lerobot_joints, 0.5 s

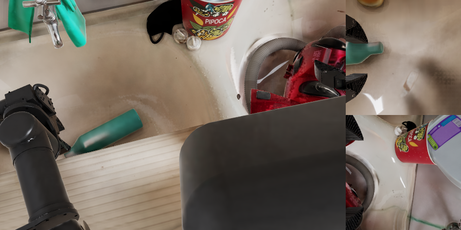R joints 22 -12 -31 -154 0 73 46, 372 -333 140, 79 22 -57, 26 -96 -1, 105. L joints -22 4 12 -65 95 4 82, 454 296 -160, 2 -9 -100, 99 16 0, 53. Camera 55 86 751, 39 -10 -91, -25 -97 0
{"right_j1.pos": 21.9, "right_j2.pos": -12.2, "right_j3.pos": -31.5, "right_j4.pos": -154.5, "right_j5.pos": 0.4, "right_j6.pos": 72.6, "right_j7.pos": 46.3, "right_grip.pos": 100, "left_j1.pos": -21.8, "left_j2.pos": 3.6, "left_j3.pos": 12.0, "left_j4.pos": -64.8, "left_j5.pos": 94.7, "left_j6.pos": 4.0, "left_j7.pos": 82.1, "left_grip.pos": 51}

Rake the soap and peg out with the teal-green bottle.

{"right_j1.pos": 21.9, "right_j2.pos": -12.2, "right_j3.pos": -31.5, "right_j4.pos": -154.5, "right_j5.pos": 0.4, "right_j6.pos": 72.6, "right_j7.pos": 46.3, "right_grip.pos": 100, "left_j1.pos": -24.7, "left_j2.pos": 6.4, "left_j3.pos": 6.8, "left_j4.pos": -59.2, "left_j5.pos": 101.2, "left_j6.pos": -4.5, "left_j7.pos": 83.3, "left_grip.pos": 49}
